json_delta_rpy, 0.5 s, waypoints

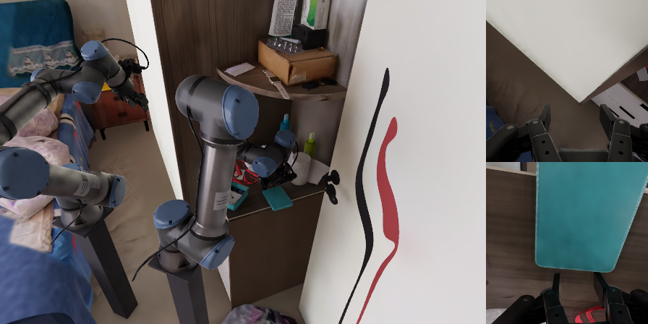R 451 -393 16, 15 21 -97, -82 57 0, 42. L 348 140 336, 47 -1 -88, -4 -100 -1, 61. Camera -525 -695 957, 72 31 -62, 40 -92 0

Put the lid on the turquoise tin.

{"right": {"position": {"x": -10.7, "y": -10.4, "z": 19.4}, "rotation": {"roll": -0.5, "pitch": -1.1, "yaw": 0.3}, "grip": 0.47}, "left": {"position": {"x": -28.8, "y": -155.2, "z": -84.7}, "rotation": {"roll": -0.2, "pitch": 0.2, "yaw": -2.0}, "grip": 0.61}}
